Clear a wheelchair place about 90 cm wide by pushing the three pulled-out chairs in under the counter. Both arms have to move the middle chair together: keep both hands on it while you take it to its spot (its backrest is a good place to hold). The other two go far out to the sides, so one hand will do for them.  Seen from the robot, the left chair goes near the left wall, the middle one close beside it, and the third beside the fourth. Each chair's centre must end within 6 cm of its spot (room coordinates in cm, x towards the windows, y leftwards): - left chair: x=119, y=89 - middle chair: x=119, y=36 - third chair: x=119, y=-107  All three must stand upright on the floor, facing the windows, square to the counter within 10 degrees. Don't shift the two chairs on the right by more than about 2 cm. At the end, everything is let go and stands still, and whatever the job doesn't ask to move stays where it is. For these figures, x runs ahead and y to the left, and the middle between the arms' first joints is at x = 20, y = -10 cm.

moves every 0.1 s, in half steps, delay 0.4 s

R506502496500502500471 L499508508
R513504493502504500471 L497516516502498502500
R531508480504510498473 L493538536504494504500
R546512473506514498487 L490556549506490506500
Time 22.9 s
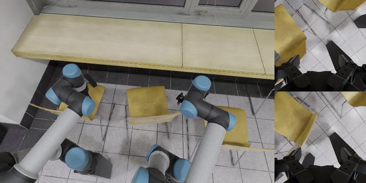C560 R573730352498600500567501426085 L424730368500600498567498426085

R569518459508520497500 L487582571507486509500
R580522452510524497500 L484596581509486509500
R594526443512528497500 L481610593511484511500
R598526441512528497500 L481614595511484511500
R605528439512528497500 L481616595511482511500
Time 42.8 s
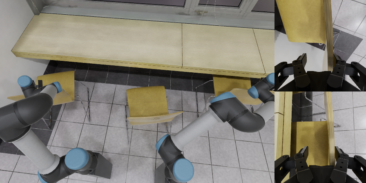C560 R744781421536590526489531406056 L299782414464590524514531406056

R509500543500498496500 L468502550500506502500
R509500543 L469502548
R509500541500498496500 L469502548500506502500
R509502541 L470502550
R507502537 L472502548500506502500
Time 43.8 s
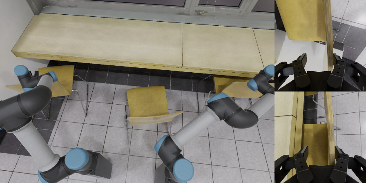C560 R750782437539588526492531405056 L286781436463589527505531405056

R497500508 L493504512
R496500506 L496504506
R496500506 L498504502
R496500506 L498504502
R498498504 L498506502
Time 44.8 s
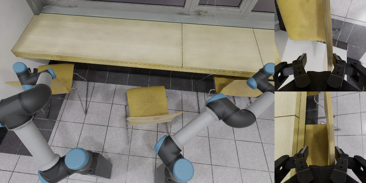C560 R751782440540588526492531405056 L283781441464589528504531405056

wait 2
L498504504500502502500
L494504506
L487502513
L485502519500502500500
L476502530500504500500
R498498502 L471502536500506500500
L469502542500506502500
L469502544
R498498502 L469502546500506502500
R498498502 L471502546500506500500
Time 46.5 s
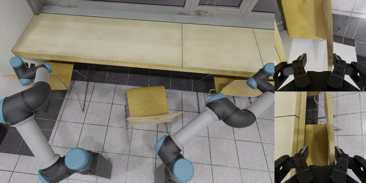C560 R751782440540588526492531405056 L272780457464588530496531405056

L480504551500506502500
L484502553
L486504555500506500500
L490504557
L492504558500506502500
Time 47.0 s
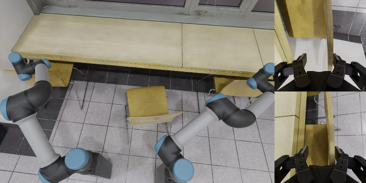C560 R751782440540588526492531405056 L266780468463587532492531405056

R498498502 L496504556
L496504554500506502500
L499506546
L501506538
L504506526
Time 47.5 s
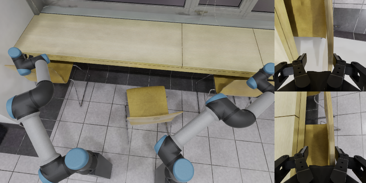C560 R751782440540588526492531405056 L262779480463587533488531406056

L505506520
L505506512
L507506509
L508506505
L508508505
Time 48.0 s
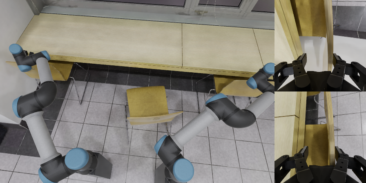C560 R751782440540588526492531405056 L261779487463587533487531406056

L506506504
R498498502 L506506504
L506506504
L506506504
R496498496500498500486 L505504492500502500486
R497498490500498500486 L503502480500502500486
R496484478500498500487 L502472472500500500487
R496472472 L500444472
R498448472 L504408468
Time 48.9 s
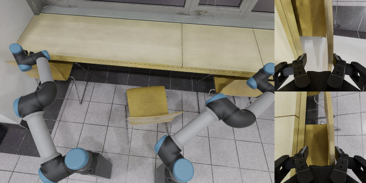C560 R751782440540588526492531405054 L261779487463587533486531406055

R502436478 L509392465
R498418478 L554410448500500498500
R494408473 L595440433498500494500
R463416463500498504500 L632470421499502492500
R435432455499494510500 L638478426499502492500
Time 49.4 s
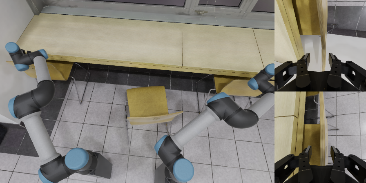C560 R749776436539588526493531405042 L263766481463587534486531406042

R407458451499490514500 L642488426499500492500
R401470453497490514500 L641488428499500492500
R395484454497490514500 L642488426499500492500
R395482454497490514500 L642488426499500492500
R393484454499490514500 L642488426499500490500
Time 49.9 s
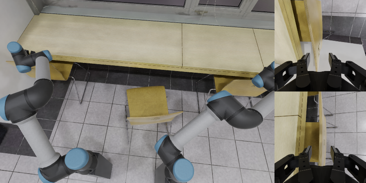C560 R739761429534590527495530405042 L289758465468589533487530406042

R395484454497490514500 L641490428499500490500
R393488456497490514500 L641492428499500492500
R393490456497488516500 L642492426499500492500
R391490456497488516500 L642494426499500492500
R391490456497490516500 L642496426499500492500
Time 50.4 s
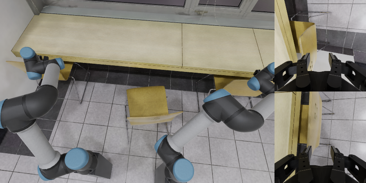C560 R714759419521594527499528404042 L322755448475592532489530405042

R391492456497490514500 L642498426499500492500
R391494456499490514500 L642498424499500492500
R391496456497488514500 L642502424499500492500
R391498454497490516500 L642504424497502492500
R391500454497490516500 L640506424497502492500
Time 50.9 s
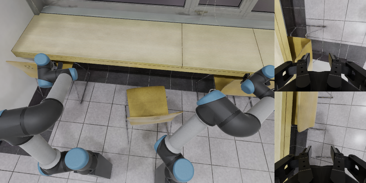C560 R690758409507596526504525403042 L354754432481593531491530405042

R391500456497490516500 L640506424497500490500
R391502456497488514500 L640510424499500490500
R391504456497488514500 L640512424499500492500
R391506454499490516500 L640514424499500492500
R391506456497490516500 L640514424497500492500
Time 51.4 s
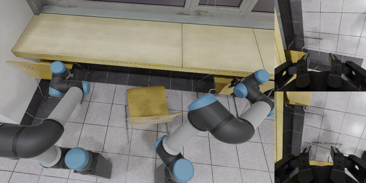C560 R665758400493597524509524403042 L387754415488595530493529405042

R391510456497490516500 L640516424497500492500
R391512456497488514500 L640518424497500492500
R391514456497490516500 L638520424497500492500
R391514456497490516500 L638520424497500492500
R391516456497490516500 L636522423498500494500
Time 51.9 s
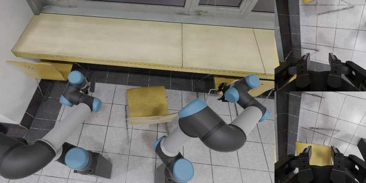C560 R640760390479596520515523404042 L420756399495596528495528404042

R391518456499488514500 L636522423498500494500
R393518456497488514500 L636522425498500494500
R393518456497490514500 L636522425497500492500
R393518456497490516500 L636524425497500492500
R393520456497490516500 L636524425497502492500
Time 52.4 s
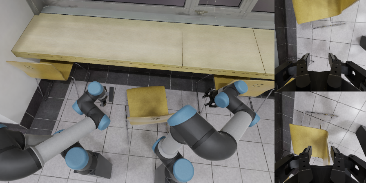C560 R616763381466593516520524405042 L452759382501596527497527404042

R401518459497490514500 L634524427498502494500
R410516464497492512500 L633520429498500494500
R430512471499494510500 L615518438498500494500
R444510476499494508500 L598514449
R461506483500496506500 L565510467500500496500
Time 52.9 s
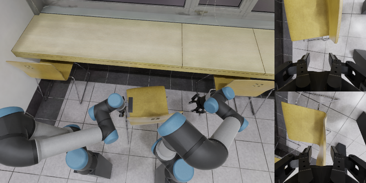C560 R592768372454588510526524406042 L484764365508596525498526403042

R471506486 L544508477
R487504491 L517506489
R492502493 L506504496
hold
hold
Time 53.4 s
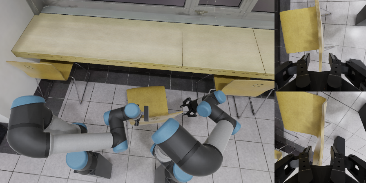C560 R580770367449586508528525407042 L505766355512596525499525403042

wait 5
R498506500 L498510502498500500500
R498512502 L496516504496502500500
R492528501 L491534511492504501500
R488540503500504500500 L487546515490504501500
R486554505 L487560517490504501500
R489560509 L489562515492502499500
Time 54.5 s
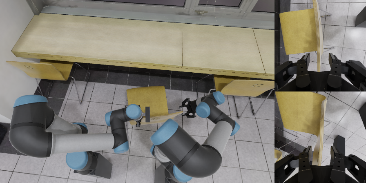C560 R579771366449586508528525407042 L505768354512596524499525403042

R493562512 L493562514
R495560512 L495558512
R495548514 L496548506
R495538516 L496540500
R493520518 L497526490
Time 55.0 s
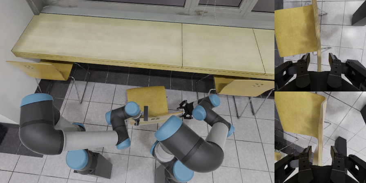C560 R577782368449586509526525407042 L503780358512598518496518402042

R493508518 L497516484
R495500520 L499508482
R498498522500498500500 L501504484500498500500
R500500526500492500500 L505502486500492500500
R500500530500486500500 L509500487500486500500
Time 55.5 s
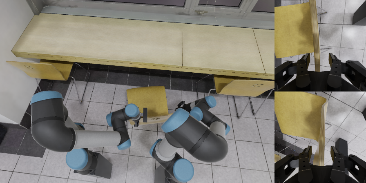C560 R575789371449586509526525407042 L503788358512598518496518402042

R499502538500480500500 L513500487500482500500
R499500544500478500500 L517500485500480500500
R499500548500476500500 L519500483500478500500
R497500546500476500500 L521500481498478502500
R495500546502476500500 L521500483498478502500
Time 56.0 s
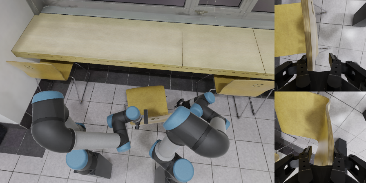C560 R575789377449586505533525409042 L504788355511598519504519402042

R493500548502478500500 L521502483498478500500
R491498547502478500500 L521502485500478500500
R489498547500478500500 L523500486498478500500
R487500545500476500500 L523500486498478500500
R487500545500476500500 L525500486498478500500
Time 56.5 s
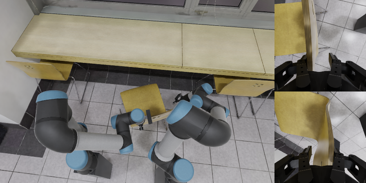C560 R574789386448586495549525416042 L508788353506598521522519404042

R485500545502476500500 L525500486500478500500
R483500545502476500500 L525500488498478500500
R481500545502476500500 L525500488498478500500
R479500543500478500500 L525500490498480500500
R479500541500478502500 L525500490500480500500
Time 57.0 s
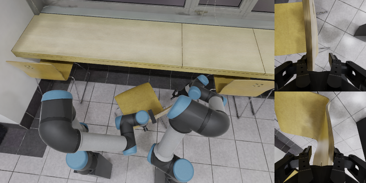C560 R572789396450586486563524426042 L513788351502598522539519410042

R477500538500478502500 L525500490500480500500
R480502531502482500500 L523500492498484500500
R482502527502486500500 L519500491498488500500
R489502517502492500500 L513500493498492498500
R491500513500494500500 L510498495
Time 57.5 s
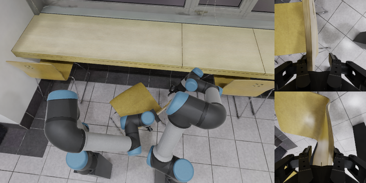C560 R567789404453585477575525439042 L517788350498598522554519418042

R495500508 L500496506502498502500
R496500506 L489494517506500504500
R496502506 L482492525508498505500
R496502506 L482490525508498505500
R492502505 L481492519
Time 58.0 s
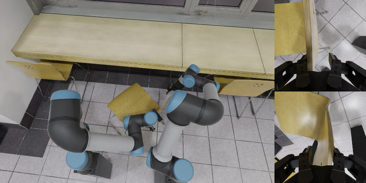C560 R565789407455586474579525444042 L519788350497598522559519422042

R488500505 L481494515502502502500
R482500505 L477496510
R476500504500502502500 L475498508
R468500506500504502500 L465498510500504500500
R460498505500506502500 L459498511
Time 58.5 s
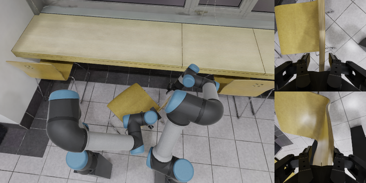C560 R565789408455586474579525444042 L515787355493596526559525423042

R454498505502506500500 L449498514500506498500
R450498504 L447500516500506498500
R449498506500506500500 L443500518500508500500
R451496507500506502500 L445500518500506500500
R451496507500508502500 L444498520500506500500
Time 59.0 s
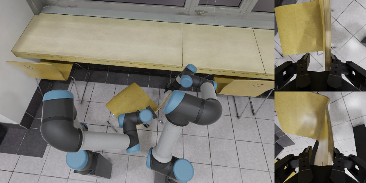C560 R559789408454585476577525441042 L507787357494596526556525421042

R451496507 L444498520
R451496509500506500500 L444498522500506500500
R453496509500506500500 L444500520502506500500
R453496509502508500500 L444500522502508500500
R453496509502506500500 L444500522500506500500
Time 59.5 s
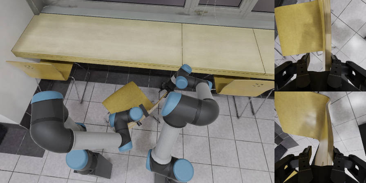C560 R548789410452585478574525438042 L495787361495596526552525418042

R453496509502506500500 L444500524500506500500
R453496511500506500500 L444500524500506500500
R453498511500506500500 L444500524500506500500
R453498511500506500500 L444500524500506500500
R455498513500506500500 L446500524500506500500
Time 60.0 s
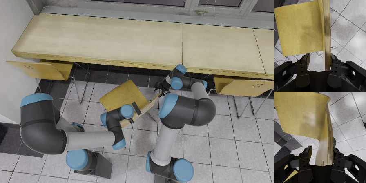C560 R538788411452585481571525434042 L483787366497596527548525416042

R455498513500506500500 L446500524502506500500
R455500513500506500500 L446500524500506500500
R453500513502506502500 L446500524500506498500
R457500513502506502500 L450500525500506498500
R459500513500506502500 L452500525502506500500
